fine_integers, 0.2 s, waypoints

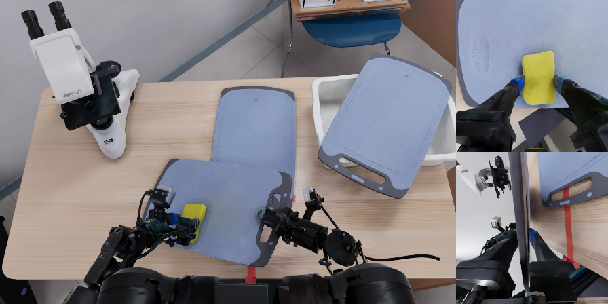R 212 -30 140, 46 79 -41, -15 -39 -91, 7. L 214 149 94, 40 -49 -77, -32 -86 39, 51. Camera -3 1 994, 40 5 -91, -1 -100 -6
21202,-2961,14029,-19592,4658,-3837,706,21352,14925,9421,25653,-3062,6591,5100

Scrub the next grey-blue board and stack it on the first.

21220,-2968,14035,-19580,4661,-3839,0,19493,11078,10724,25195,-4003,6412,1001
